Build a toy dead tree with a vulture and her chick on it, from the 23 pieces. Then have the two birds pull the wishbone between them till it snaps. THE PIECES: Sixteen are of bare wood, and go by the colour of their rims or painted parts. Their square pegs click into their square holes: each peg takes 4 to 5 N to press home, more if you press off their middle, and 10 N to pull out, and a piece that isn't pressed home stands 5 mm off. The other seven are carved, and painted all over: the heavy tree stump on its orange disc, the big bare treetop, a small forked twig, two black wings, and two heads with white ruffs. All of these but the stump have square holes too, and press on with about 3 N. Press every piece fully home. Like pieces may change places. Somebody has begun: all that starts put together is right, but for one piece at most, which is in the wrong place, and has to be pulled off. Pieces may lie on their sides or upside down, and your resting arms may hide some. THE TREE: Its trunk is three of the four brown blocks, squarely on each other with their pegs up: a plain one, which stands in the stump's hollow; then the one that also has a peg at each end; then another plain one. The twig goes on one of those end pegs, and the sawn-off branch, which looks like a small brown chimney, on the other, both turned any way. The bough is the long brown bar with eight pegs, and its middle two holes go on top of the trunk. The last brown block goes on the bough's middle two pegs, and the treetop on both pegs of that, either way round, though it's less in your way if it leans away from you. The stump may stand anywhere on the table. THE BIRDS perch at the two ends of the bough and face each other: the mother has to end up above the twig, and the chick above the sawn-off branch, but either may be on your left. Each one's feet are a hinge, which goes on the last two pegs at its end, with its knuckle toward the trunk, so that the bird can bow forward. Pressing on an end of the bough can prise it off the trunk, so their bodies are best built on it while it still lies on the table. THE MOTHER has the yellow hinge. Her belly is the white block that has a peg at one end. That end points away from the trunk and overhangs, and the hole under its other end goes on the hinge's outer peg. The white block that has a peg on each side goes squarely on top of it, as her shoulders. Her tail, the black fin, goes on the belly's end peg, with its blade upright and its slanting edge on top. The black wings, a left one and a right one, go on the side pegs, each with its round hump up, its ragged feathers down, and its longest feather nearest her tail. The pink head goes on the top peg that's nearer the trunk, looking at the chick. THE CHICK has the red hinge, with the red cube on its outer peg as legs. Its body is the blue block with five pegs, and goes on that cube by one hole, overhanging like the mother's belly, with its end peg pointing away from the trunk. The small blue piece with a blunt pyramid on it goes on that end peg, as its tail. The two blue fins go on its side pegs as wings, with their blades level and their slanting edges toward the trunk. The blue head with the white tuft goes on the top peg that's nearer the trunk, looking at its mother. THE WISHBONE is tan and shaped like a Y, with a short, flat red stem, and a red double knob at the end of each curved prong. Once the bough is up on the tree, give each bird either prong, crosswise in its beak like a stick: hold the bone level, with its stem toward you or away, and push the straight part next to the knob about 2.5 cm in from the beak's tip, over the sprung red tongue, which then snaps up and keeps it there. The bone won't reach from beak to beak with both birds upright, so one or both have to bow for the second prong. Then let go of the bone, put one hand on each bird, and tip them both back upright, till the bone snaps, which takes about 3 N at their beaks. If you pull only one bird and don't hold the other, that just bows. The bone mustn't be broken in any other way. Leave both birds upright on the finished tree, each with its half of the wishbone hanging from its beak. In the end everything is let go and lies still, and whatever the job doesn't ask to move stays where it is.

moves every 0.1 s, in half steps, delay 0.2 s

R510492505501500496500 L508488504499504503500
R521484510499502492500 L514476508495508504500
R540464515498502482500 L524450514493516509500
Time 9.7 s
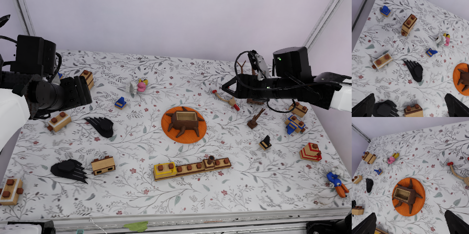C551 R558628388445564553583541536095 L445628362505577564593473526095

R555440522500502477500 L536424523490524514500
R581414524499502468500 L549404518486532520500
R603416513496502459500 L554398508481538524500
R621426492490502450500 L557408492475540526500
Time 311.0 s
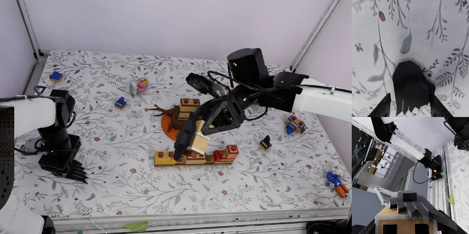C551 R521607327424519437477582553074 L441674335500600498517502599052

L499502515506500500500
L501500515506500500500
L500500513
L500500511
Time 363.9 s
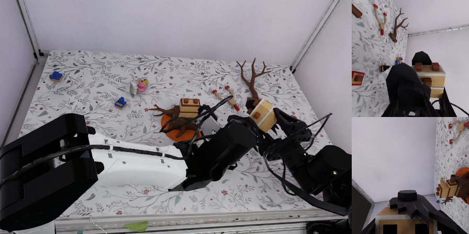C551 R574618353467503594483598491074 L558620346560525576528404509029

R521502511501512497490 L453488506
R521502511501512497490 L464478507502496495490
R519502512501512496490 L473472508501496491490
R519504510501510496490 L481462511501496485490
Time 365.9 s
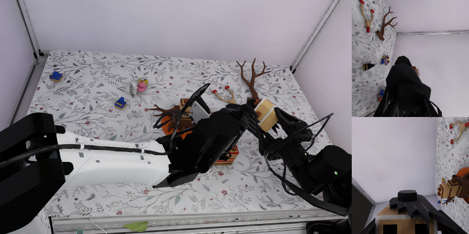C551 R575618354469502595482598492074 L553610347564514575511401509029

L500508500
L501508502
L501506502
L501504502
L501504502
L500504500
L500504500
L502504499
L500504500
L500504500
L500504500
L500504500
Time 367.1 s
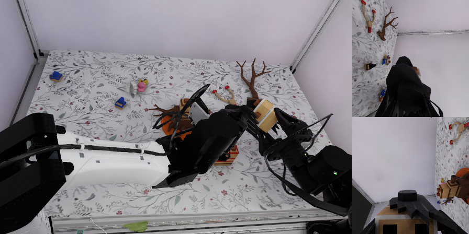C551 R575618354469502595483598492074 L553611347564514575512401509029

L508508497499500504490
L515512494
L524512496
L529508498
L535494498
L539482496
L537478497
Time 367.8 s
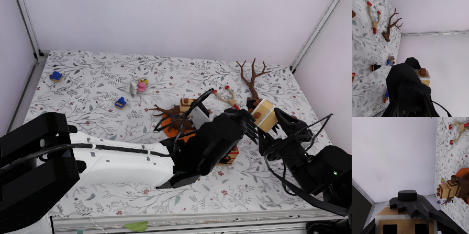C551 R575618354469502595483598492074 L554615348563518576515402510029

L533482497
L526484497
L524484496
L526482495504500499490
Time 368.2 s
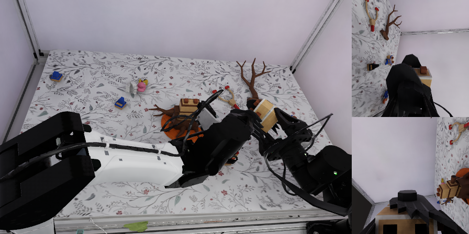C551 R575618354469502595483598492074 L559616348563517576515402510029

L526482495504502501490
L523484494
L519486495505502502490
L518486496506502504490
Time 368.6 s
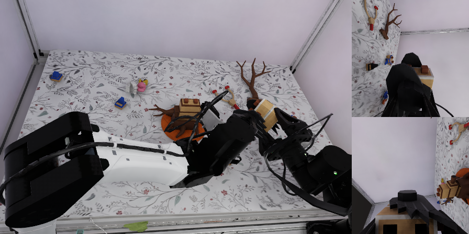C551 R575618354469502595483598492074 L561616349563517576515402510029

L517484494508502504490
L514484493507502502490
L512482493507502502490
L512480493506502500490
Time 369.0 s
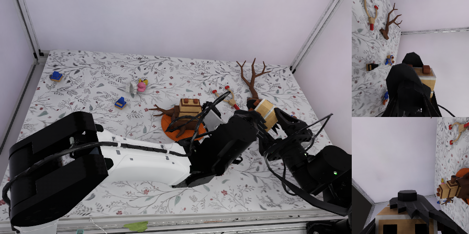C551 R575618354469502595483598492074 L562617349563518576516402510029

L512482493504502501490
L512480493
L511482494
L507488495
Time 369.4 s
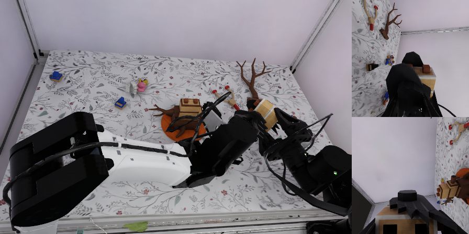C551 R575618354469502595483598492074 L562616349563517576516402509029

hold
hold
hold
hold
